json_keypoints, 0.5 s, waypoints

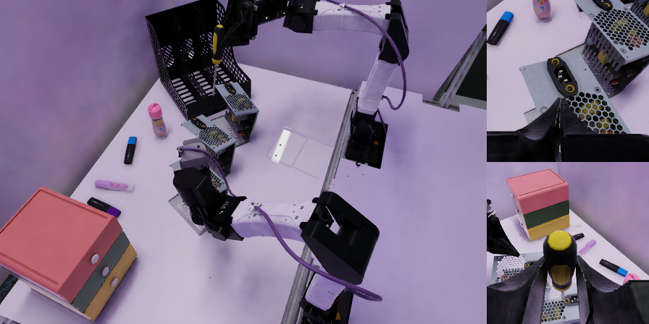R 415 -120 405, 53 84 9, 85 -53 -5, 26. L 401 130 186, 59 -78 -22, -80 -60 -1, 0. Camera 84 595 942, 21 -57 -80, -94 -35 0
{"right": {"points": [351.1, -220.8, 394.6, 395.8, -107.6, 406.0, 434.5, -132.0, 403.9]}, "left": {"points": [330.3, 223.4, 211.9, 392.8, 123.8, 186.0, 408.8, 135.8, 186.2]}}

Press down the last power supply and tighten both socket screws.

{"right": {"points": [351.1, -220.7, 394.7, 406.7, -114.5, 405.5, 423.6, -125.1, 404.6]}, "left": {"points": [328.9, 227.7, 213.0, 393.5, 129.2, 187.7, 409.3, 141.7, 187.6]}}
